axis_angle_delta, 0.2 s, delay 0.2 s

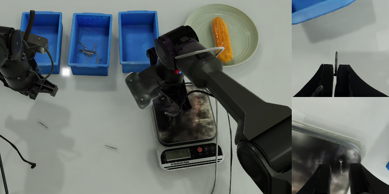R 367 -89 67, 2 1 -100, 89 45 2, 18. L 385 218 49, 2 -1 -100, -37 -93 0, 3. Camera -1 -2 856, 42 -5 -91, -3 -100 4

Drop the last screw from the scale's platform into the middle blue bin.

right position: 0.2 0.1 -2.7; rotation: -0.56 0.81 0.14 1.3; gripper: 1.9
left position: 5.4 -7.3 6.9; rotation: -0.34 -0.65 0.68 16.3; gripper: 0.0
